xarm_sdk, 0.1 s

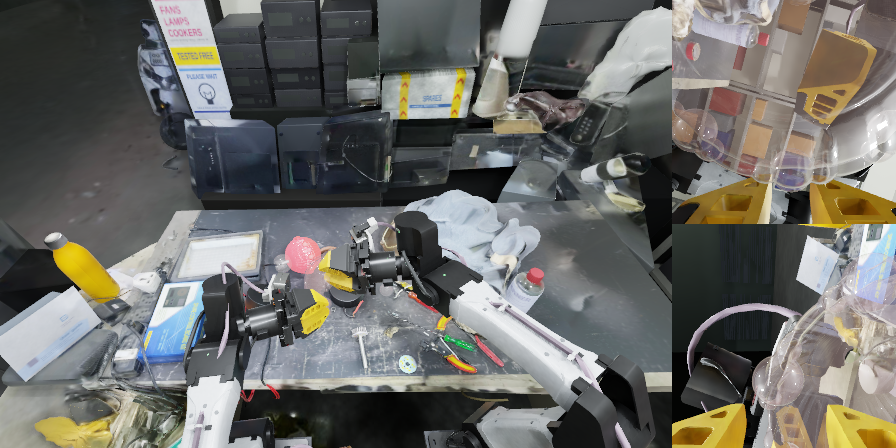R 250 69 342, 10 98 -18, 8 -19 -98, 35. L 192 82 308, 28 -95 -11, 26 -3 96, 16. Camera -114 49 842, 70 0 -71, -3 -100 -3
right.set_servo_cartesian([250.4, 68.6, 341.6, -100.7, -5.4, -4.8])
right.set_gripper_position(313)
left.set_servo_cartesian([192.0, 82.2, 307.8, 96.3, 13.9, 18.1])
left.set_gripper_position(148)

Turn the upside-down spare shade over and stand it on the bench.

right.set_servo_cartesian([248.9, 70.6, 339.5, -100.8, -5.2, -4.4])
right.set_gripper_position(320)
left.set_servo_cartesian([183.3, 79.0, 303.0, 95.8, 15.0, 15.9])
left.set_gripper_position(0)
